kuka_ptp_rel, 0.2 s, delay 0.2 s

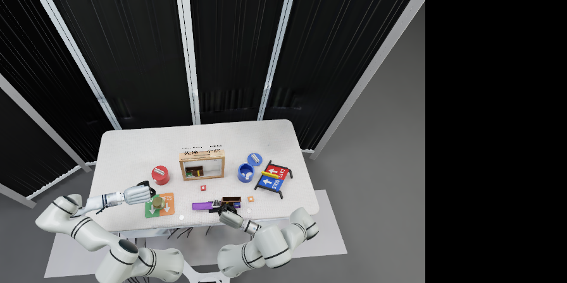R joints 23 -100 -12 -67 -122 82 -89, 279 -124 48, 79 6 -61, 3 99 14, 7, tips -13 100 102, -31 110 130, -29 87 77, -41 86 60, -60 81 54. L joints -42 -63 14 -67 132 89 41, 346 248 163, 51 -11 -85, -20 -98 0, 19, tips 16 95 109, 41 112 136, 36 84 80, 49 85 63, 64 81 53. Camera -121 -46 1233, 55 -2 -83, -6 -100 -1

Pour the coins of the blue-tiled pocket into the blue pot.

R: PTP_REL {A1 -0.18, A2 -0.75, A3 -0.10, A4 1.54, A5 -0.06, A6 0.44, A7 0.61}
R: GRIP(0.0)
L: GRIP(17.6)
